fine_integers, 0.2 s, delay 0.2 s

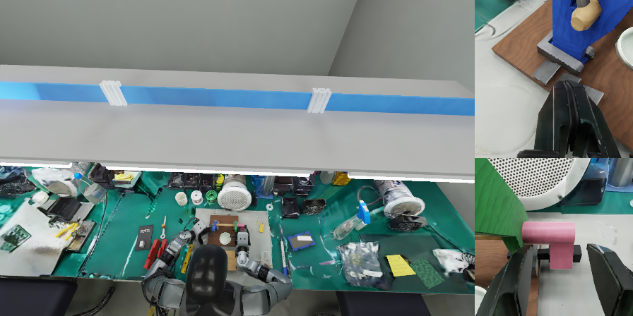R 315 -89 68, 96 5 -28, 5 -100 -1, 41. L 318 94 25, 51 -65 -56, -78 -62 0, 0. Camera -48 -66 1090, 64 3 -76, 7 -100 2
31514,-8913,6791,-24858,-533,-18642,4092,31848,9428,2486,22193,-10727,11775,0

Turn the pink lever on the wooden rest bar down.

30762,-8916,6905,-24881,-478,-18606,4100,31548,9537,2104,22296,-10628,11452,0
